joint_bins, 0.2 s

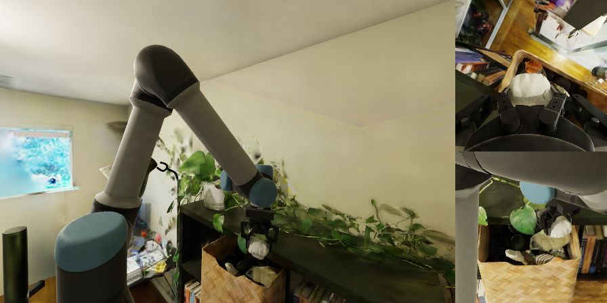R joints -205 -73 122 -136 -93 124, 472 -89 32, -7 -3 -100, -51 86 1, 61. Camera -78 -440 413, 73 69 -5, 69 -72 3

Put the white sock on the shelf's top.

124 125 119 138 129 127 65
